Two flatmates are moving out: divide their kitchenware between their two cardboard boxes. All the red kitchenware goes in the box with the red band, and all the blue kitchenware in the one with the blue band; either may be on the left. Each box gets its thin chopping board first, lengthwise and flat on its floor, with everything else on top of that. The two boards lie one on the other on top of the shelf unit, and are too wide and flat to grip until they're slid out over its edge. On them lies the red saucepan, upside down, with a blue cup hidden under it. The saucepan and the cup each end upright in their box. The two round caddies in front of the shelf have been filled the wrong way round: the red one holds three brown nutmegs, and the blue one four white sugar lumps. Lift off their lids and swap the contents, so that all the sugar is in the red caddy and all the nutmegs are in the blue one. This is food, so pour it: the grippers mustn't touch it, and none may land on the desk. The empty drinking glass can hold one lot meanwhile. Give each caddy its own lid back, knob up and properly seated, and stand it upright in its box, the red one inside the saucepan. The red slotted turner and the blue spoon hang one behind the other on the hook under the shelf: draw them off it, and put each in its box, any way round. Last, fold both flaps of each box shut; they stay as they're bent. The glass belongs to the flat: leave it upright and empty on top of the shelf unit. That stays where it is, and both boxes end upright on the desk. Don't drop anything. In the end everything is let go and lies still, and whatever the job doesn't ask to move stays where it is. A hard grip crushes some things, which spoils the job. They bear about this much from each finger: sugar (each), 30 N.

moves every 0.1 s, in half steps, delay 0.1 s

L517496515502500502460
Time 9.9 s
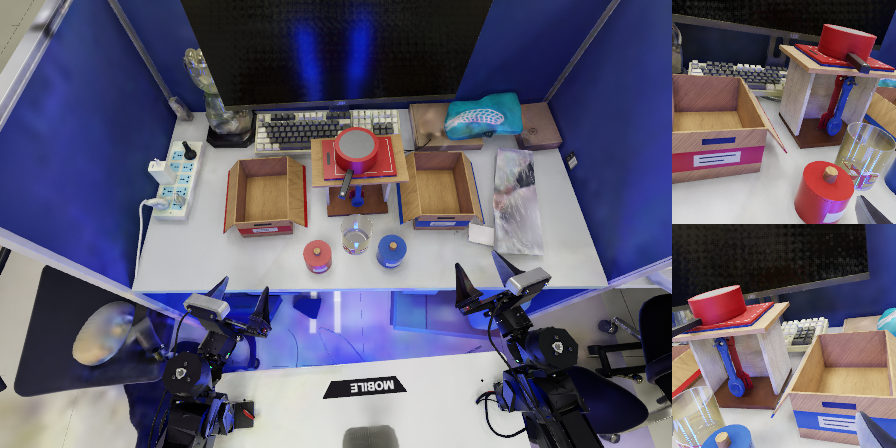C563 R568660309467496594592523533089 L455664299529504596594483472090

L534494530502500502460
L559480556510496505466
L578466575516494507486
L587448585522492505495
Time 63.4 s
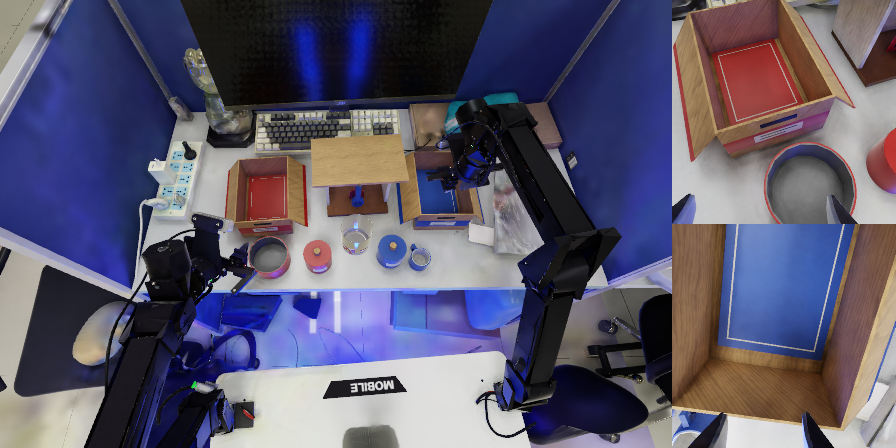C563 R570673357500600509599499511036 L446662322521558579596501473062

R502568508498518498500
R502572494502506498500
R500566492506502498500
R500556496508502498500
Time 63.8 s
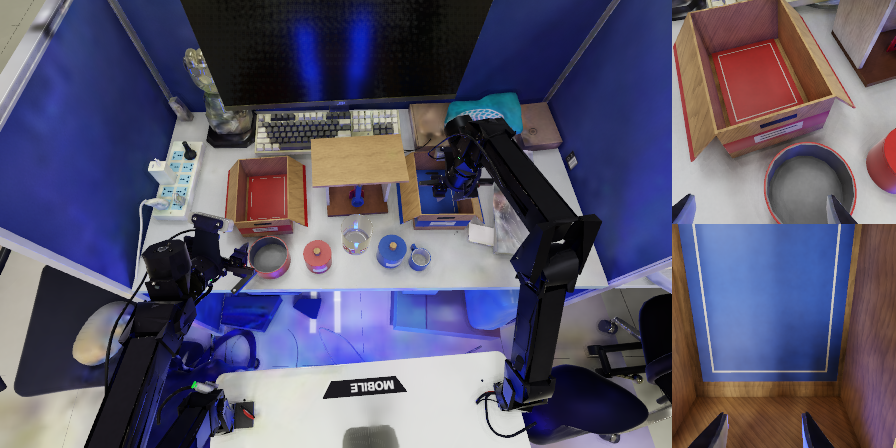C563 R570688357502600504600498499036 L446662322521558579596501473062

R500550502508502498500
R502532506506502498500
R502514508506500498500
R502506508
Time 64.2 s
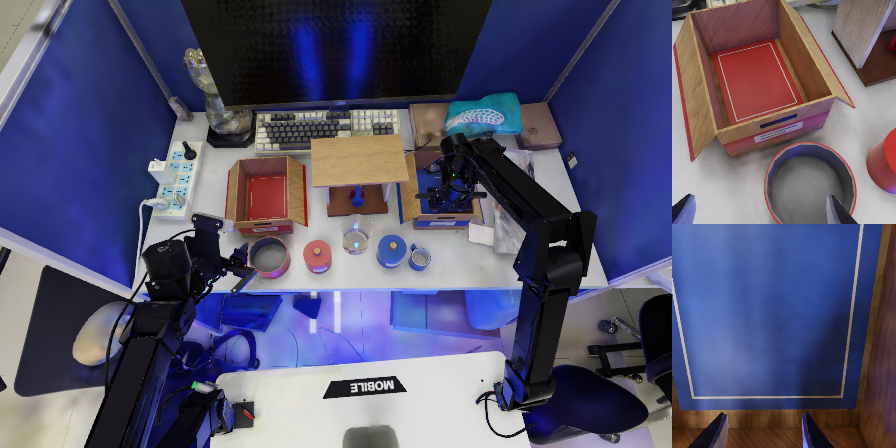C563 R569697356502600507600498499036 L446662322521558579596501473062

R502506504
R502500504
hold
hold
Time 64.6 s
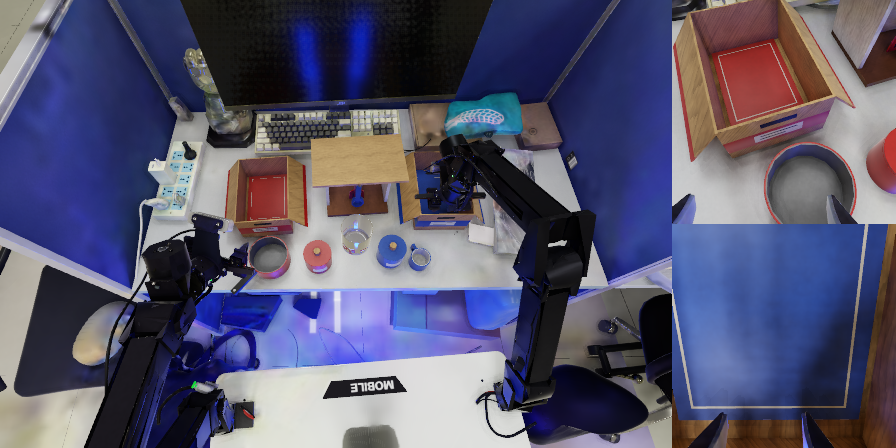C563 R569698356502600507600499499036 L446662322521558579596501473062

hold
hold
R502482502
R502466500
R502432498
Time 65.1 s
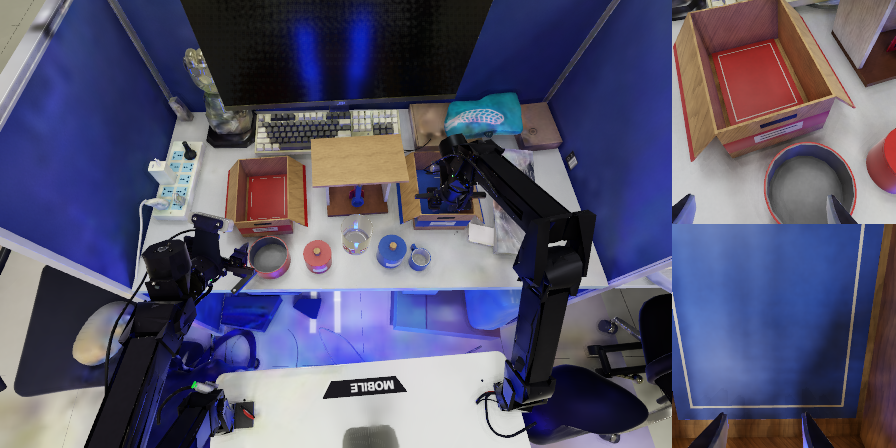C563 R570696357502600508600498499036 L446662322521558579596501473062

R502406494
R500392468502496500500
R497394442500492500500
R484432425504468502534
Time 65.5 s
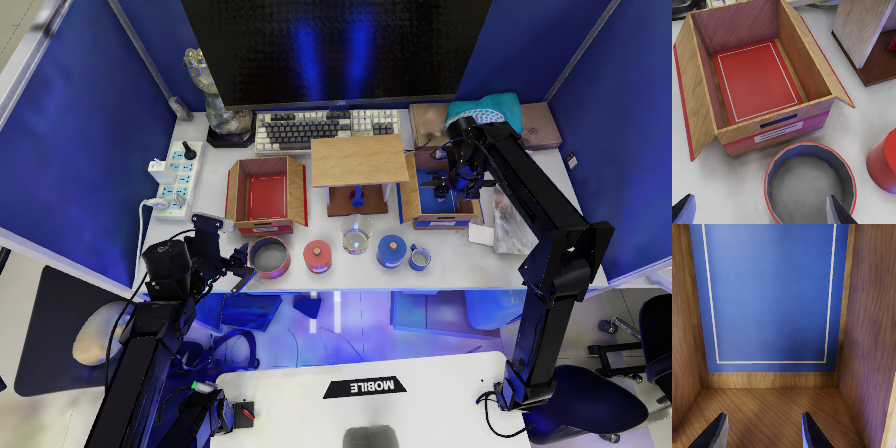C563 R569681354502600509600498500036 L446662322521558579596501473062

R473474420510446505534
R462504428513434509521
R459510441517430511500
R459510445519430509500
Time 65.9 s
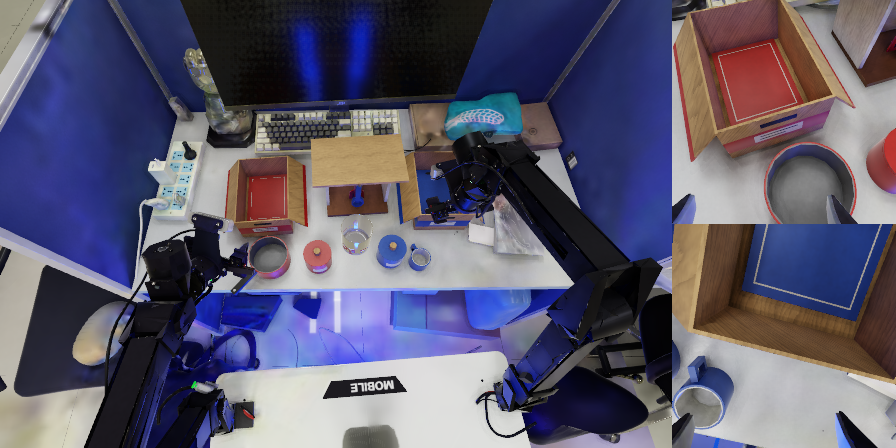C563 R566676339496599513595500530069 L446662322521558579596501473062

R459510445519430509500
R457510445519430509500
R457512443517430511500
R465508456513444509500
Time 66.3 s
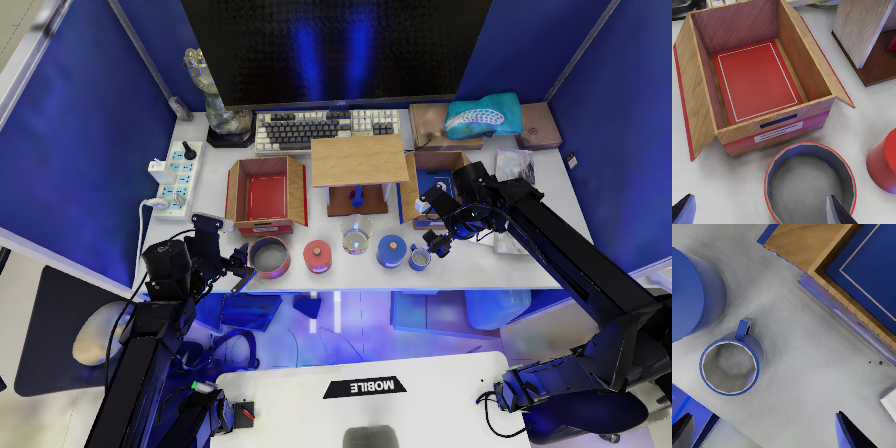C563 R559680326482597519570499571069 L446662322521558579596501473062

R472504468512458509500
R485500487508478504500
R490498495504490504500
R494498502
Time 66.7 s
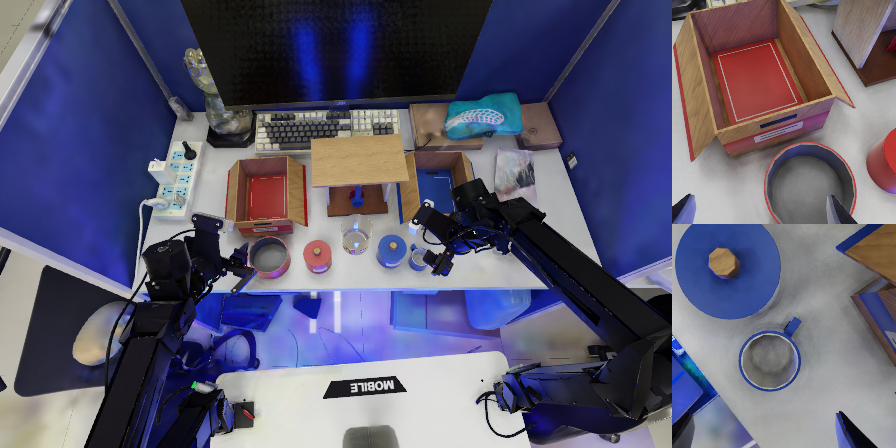C563 R557680322477595520558497582069 L446662322521558579596501473062

R496498502
R496496500
R494498500
R496498500
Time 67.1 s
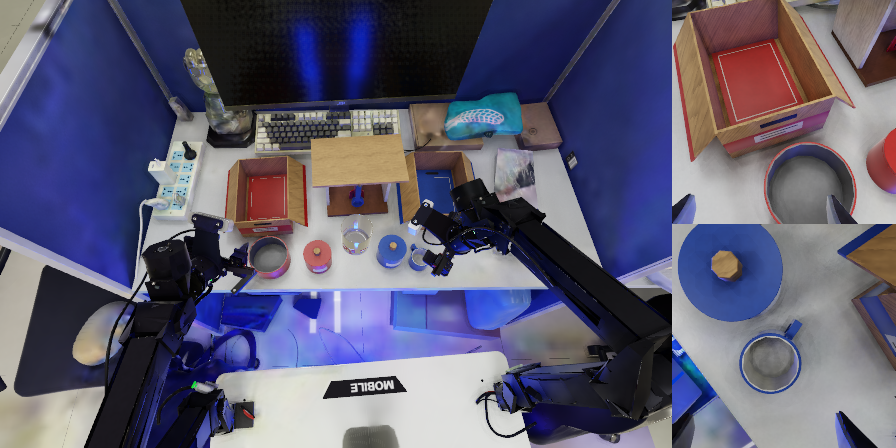C563 R557680322476595520557497582069 L446662322521558579596501473062

hold
hold
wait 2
R496518504494504492500
R494536506489506483500
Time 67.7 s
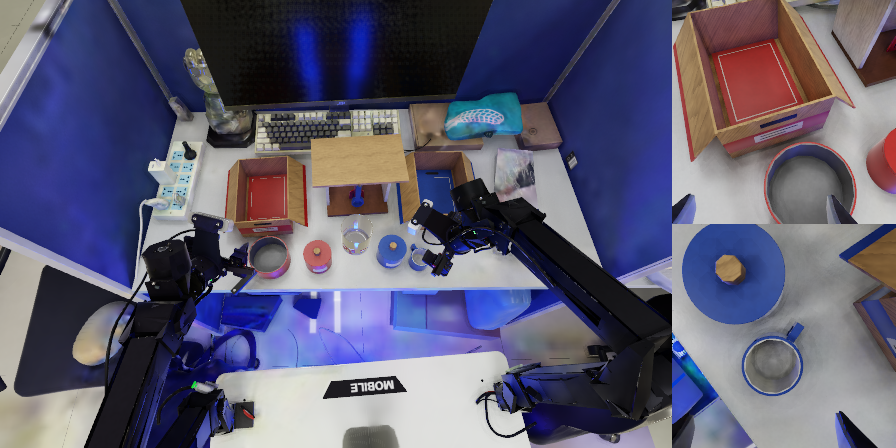C563 R556681322476595519556498582069 L446662322521558579596501473062

R491566510480514473500
R491586512474518464500
R498582508482514473500
R504566502493508486500
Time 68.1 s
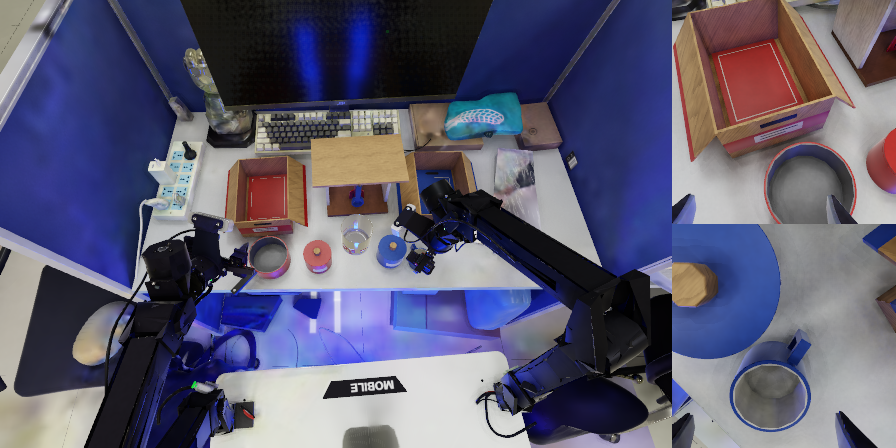C563 R553695323493600507561499579069 L446662322521558579596501473062

R506538504500506496500
R504526504
R504514502
R506510500
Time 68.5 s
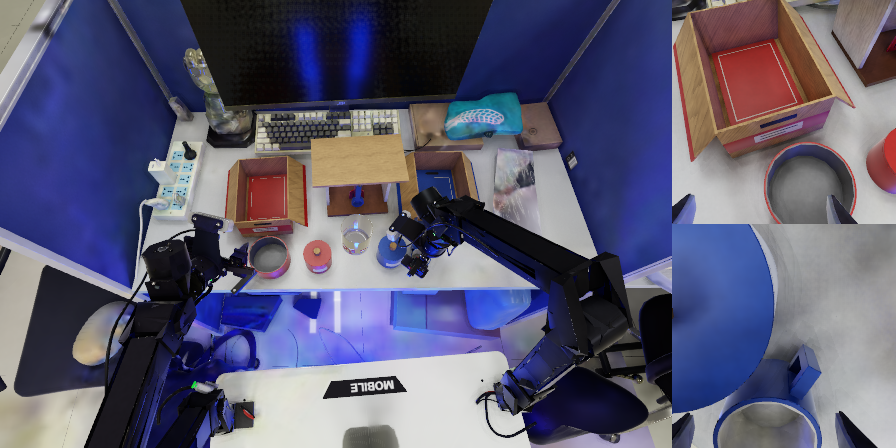C563 R553699324494600507562498578069 L446662322521558579596501473062

R506508500500502496466
R506506500500502496466
R504506498498502496479
R506504498498502496487
